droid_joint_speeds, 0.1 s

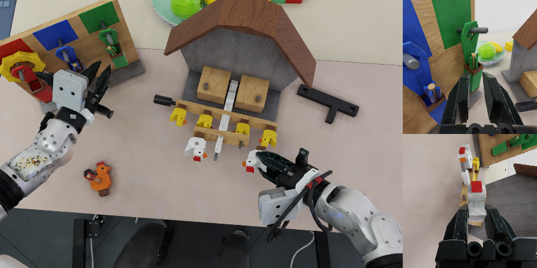R joints -33 -112 42 -17 26 -37 17, 260 -143 172, 49 69 -53, 64 13 76, 18. L joints -82 81 -91 -10 -92 -12 17, 409 151 172, 93 -30 -19, -31 -95 -4, 16. Camera 141 -49 820, 24 2 -97, 7 -100 0

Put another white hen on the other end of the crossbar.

[0.10, 0.31, 0.09, -0.11, -0.44, 0.10, -0.51, 1.00, 0.00, 0.00, 0.00, 0.00, 0.00, 0.00, 0.00, 0.80]
